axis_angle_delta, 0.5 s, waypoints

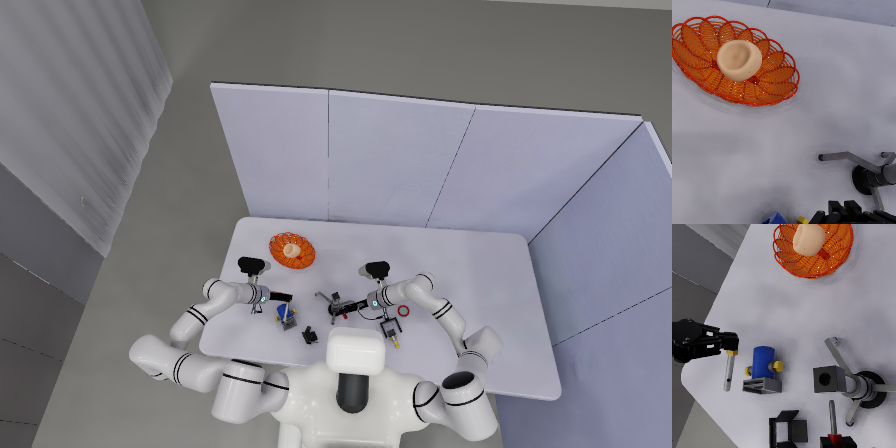R 295 17 136, 0 61 -79, 39 -73 -56, 10. L 335 203 125, 29 -46 -84, -26 -88 39, 7. Camera -119 42 1399, 50 1 -86, 6 -100 2

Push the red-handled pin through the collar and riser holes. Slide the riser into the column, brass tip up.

right position: 0.0 0.1 0.1; rotation: 0.74 -0.67 -0.07 0.3; gripper: 0.0
left position: 0.2 -6.7 5.2; rotation: -0.45 -0.75 -0.48 32.7; gripper: 0.0
